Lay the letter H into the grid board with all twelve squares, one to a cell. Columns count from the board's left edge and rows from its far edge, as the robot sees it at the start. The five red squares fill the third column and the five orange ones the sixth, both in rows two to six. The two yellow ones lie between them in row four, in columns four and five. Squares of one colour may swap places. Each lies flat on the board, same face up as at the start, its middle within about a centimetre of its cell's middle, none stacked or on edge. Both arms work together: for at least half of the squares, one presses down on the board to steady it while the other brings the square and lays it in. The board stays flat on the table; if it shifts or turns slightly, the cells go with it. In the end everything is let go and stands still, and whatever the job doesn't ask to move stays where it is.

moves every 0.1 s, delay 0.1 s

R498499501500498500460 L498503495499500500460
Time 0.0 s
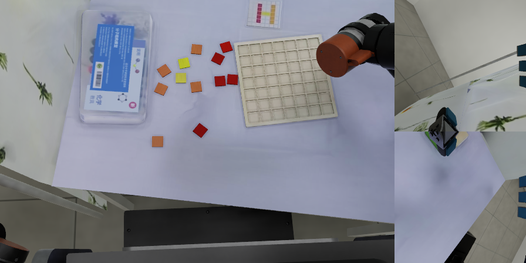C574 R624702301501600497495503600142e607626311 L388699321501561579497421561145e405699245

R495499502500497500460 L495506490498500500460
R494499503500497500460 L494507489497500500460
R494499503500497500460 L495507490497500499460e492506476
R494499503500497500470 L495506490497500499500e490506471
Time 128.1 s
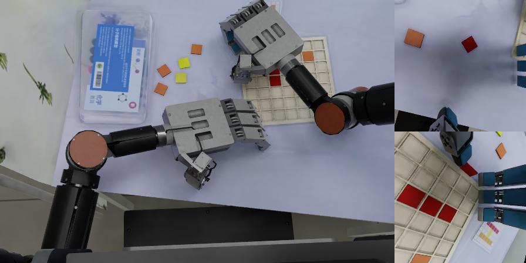C574 R522722360500600504501504400025e613650307 L506718296485598487566520573142e431690233

R500501499499500500488
hold
hold
hold
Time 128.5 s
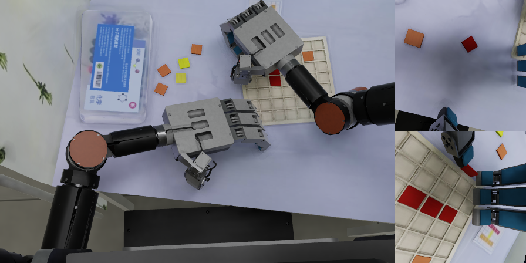C574 R522722360500600503501503400012e613650307 L506718296485598487566520573142e431690233

R500499500
hold
R500495500
R500491500
R500490501500501492500
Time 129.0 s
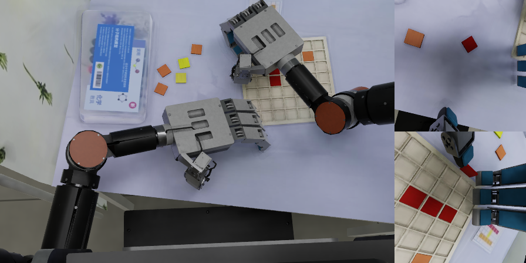C574 R522720359500600503501503400011e613647308 L506718296485598487566520573142e431690233

R500490501500501484500
R496489499499500483500
R497489499499500483500
R497492499500500492500
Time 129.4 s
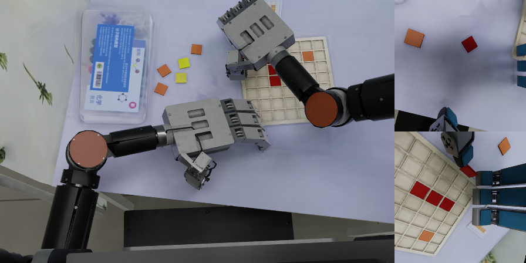C574 R523717360527596503500503400011e609642309 L506718296485598487566520573142e431690233

R497497499
hold
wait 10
R505499496
R509498493
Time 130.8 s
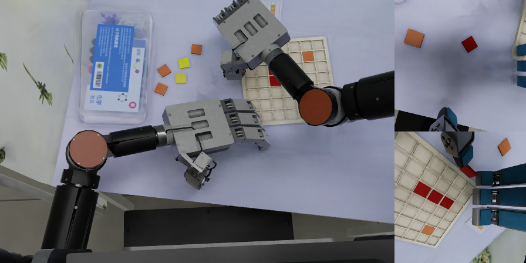C574 R522716359527596504500504400011e607639309 L506718296485598487566520573142e431690233

R511499493500499499500
R511499492
R511498492
R511498492
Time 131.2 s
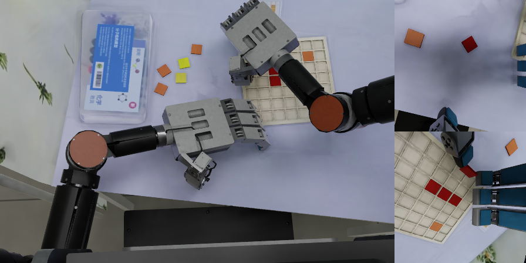C574 R527715355528596504501504400011e611638310 L506718296485598487566520573142e431690233

R508499495
R508500495
R510501492500499499500
R511501492
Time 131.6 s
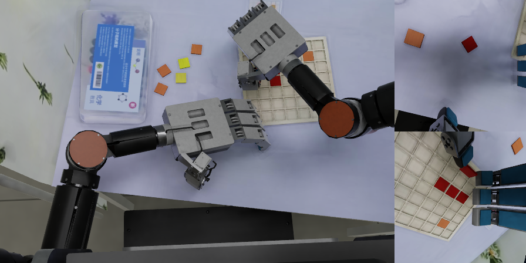C574 R531715352529596504502504400011e615637311 L506718296485598487566520573142e431690233

R511501492
R511501492
R508501495
R507502495501500499500
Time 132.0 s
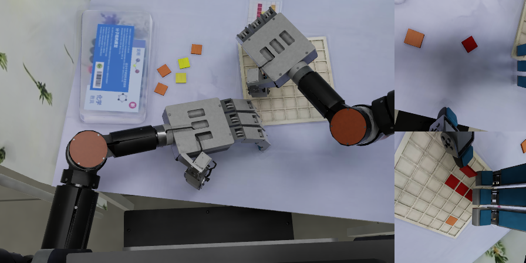C574 R535715350529596504502504400011e618637311 L506718296485598487566520573142e431690233

R508502494
R508503494
R507503495
R506502495
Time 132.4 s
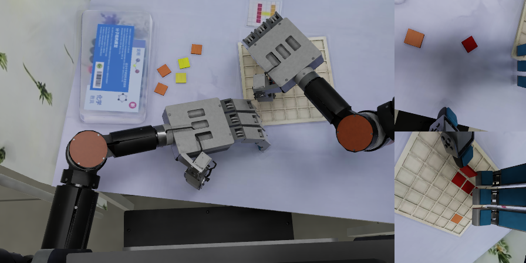C574 R538716347529595505502505400011e620637311 L506718296485598487566520573142e431690233

R506502495500499499500
R506502496
R504501498
R503502498
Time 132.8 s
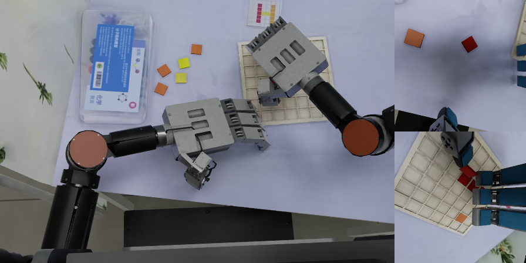C574 R541717345530595505503505400011e622637311 L506718296485598487566520573142e431690233

R504502497
R504502497
R503502498
R503501498
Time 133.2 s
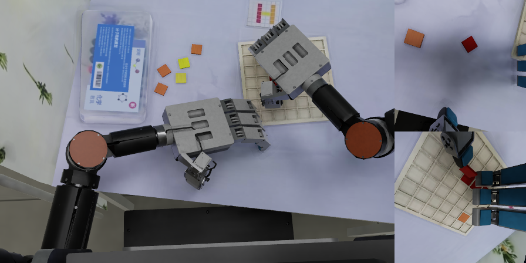C574 R542717344530595506503505400011e623637310 L506718296485598487566520573142e431690233

R503501498
R503502498
R502502498
R502501499
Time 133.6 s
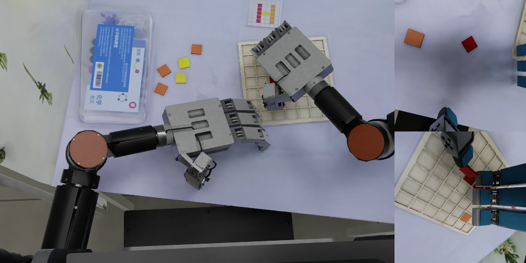C574 R543718343530595506503505400011e623638310 L506718296485598487566520573142e431690233

R502501499
R502501499
R502501498
R502501498
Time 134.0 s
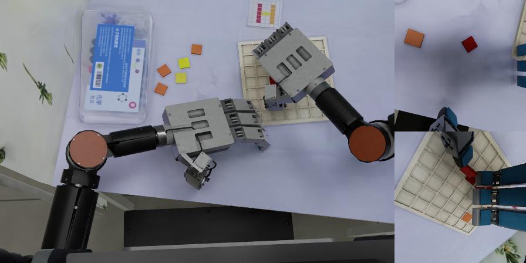C574 R544718343530595506503505400011e624638310 L506718296485598487566520573142e431690233

R502501499
R502501499
R502501499
R502501499
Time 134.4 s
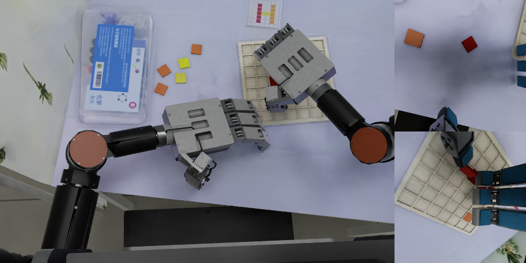C574 R545719342530595506503505400011e624638310 L506718296485598487566520573142e431690233

R502501499
hold
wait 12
R500504500
R501508500
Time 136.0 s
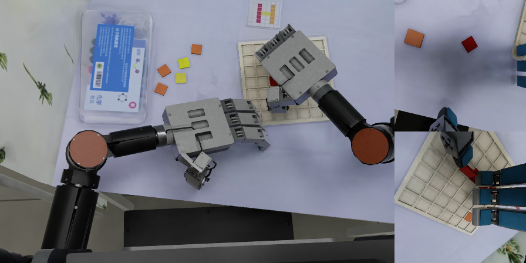C574 R545720342530595505503505400011e625639310 L506718296485598487566520573142e431690233

R501506499
R500504499
R499503500
hold
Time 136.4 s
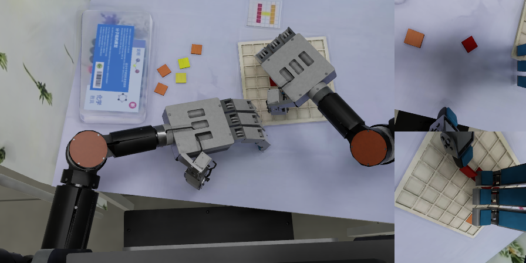C574 R546722342530595505503505400011e625640310 L506718296485598487566520573142e431690233

hold
R500500500500499500522
R500500500500499500522
R501499501500500499510
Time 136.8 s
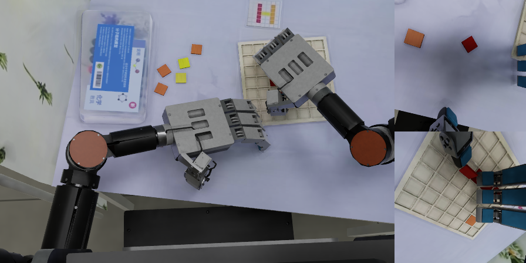C574 R545722342530595506504505400024e625640310 L506718296485598487566520573142e431690233

R500498500
R499497500
R500496500
R500491500500500500488
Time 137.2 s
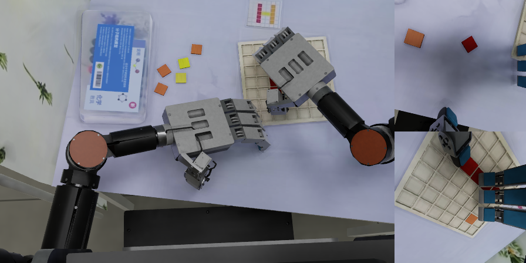C574 R545721342531595506504505400029e625639310 L506718296485598487566520573142e431690233

R500487500500500500488
R500486500
R500486501
R500490501
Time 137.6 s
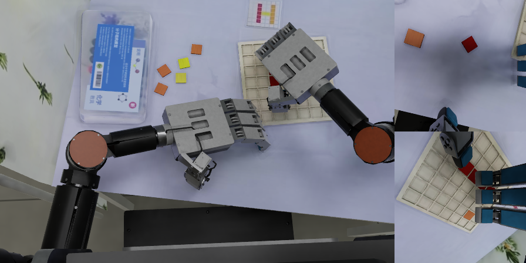C574 R545716342531595505504505400017e625636311 L506718296485598487566520573142e431690233

R501496500
hold
hold
hold
